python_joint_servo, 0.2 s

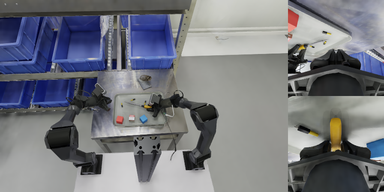R joints 18 107 -54 74 36 -115, 335 -53 19, 22 67 -71, -95 30 0, 19. L joints 5 87 -48 -60 43 97, 347 206 104, 47 -54 -70, 75 66 0, 0. Camera -173 17 942, 55 -3 -84, -4 -100 1
right.servo_j([0.318, 1.869, -0.940, 1.296, 0.632, -2.003])
right.gripper.move(0.019)
left.servo_j([0.090, 1.522, -0.833, -1.040, 0.750, 1.686])
left.gripper.move(0.000)

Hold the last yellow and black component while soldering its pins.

right.gripper.move(0.000)
left.servo_j([0.090, 1.523, -0.836, -1.044, 0.750, 1.691])
